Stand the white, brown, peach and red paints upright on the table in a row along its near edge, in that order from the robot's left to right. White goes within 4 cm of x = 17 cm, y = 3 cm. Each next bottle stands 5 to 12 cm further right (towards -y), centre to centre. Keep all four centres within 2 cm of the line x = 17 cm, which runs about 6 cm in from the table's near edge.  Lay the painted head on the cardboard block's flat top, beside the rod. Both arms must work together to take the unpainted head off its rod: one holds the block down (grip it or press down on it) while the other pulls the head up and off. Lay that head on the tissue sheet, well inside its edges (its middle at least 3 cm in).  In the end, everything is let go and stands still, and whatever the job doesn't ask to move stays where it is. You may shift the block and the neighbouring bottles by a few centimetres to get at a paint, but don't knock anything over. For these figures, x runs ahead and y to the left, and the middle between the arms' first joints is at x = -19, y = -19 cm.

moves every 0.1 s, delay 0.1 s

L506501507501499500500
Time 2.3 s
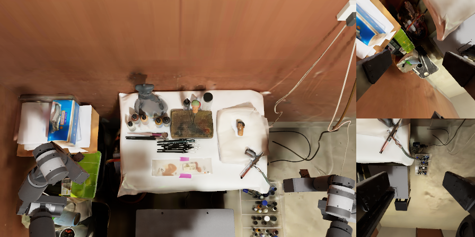C573 R611788272497600502600503504086e651762250 L407790287500600496575497434086e377760255

L514502514502498498500
L522505523504496497488e501489506
L529506531505495497488e504488509
L535507539506494497483
L541509544507493496486
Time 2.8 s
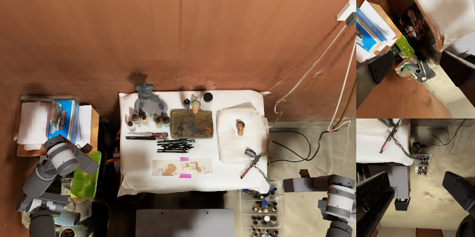C573 R611788272497600502600503504086e651762250 L417794301503600502581499442068e382758259

L543509546507492496483
L544508547507492496486
L542508546507492496483
L541508544507492496487
L535507537506494496488
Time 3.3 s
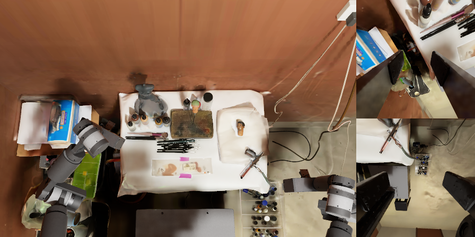C573 R611788272497600502600503504086e651762250 L438799326507599516590501456042e397756266

L530505531505496497490
L521502521503497498493
L515500513
L509500506
L505499501
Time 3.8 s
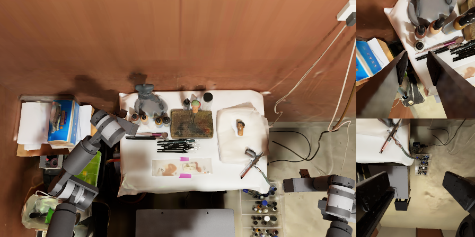C573 R611788272497600502600503504086e651762250 L447801335508598520592500461030e405753269

L503499501
L503499501
L504499500
L503499500
L502499501
L503505503501502499500
L504511505501505499500
L505519507500507500500
L506524508500507500500
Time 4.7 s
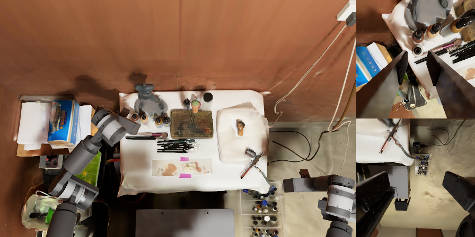C573 R611788272497600502600503504086e651762250 L448805338510597521589500455030e406754269

L505520506500504500500
L503516504
L503513503
L502510502
L501505501500500500482
